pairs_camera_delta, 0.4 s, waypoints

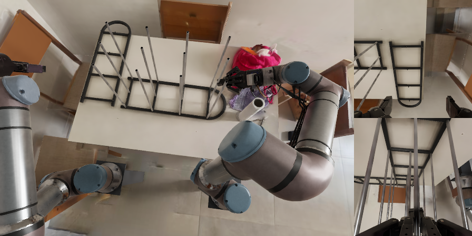R 196 -161 844, -94 7 34, -4 96 -28, 11. L -539 -190 697, 8 -21 98, -99 -13 5, 88. Camera 1035, 0 -29 -96

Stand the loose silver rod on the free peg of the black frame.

R: position x=+0 y=+1 z=+2 rotation rx=+0.0 ry=-0.3 rz=-0.1 grip=-6
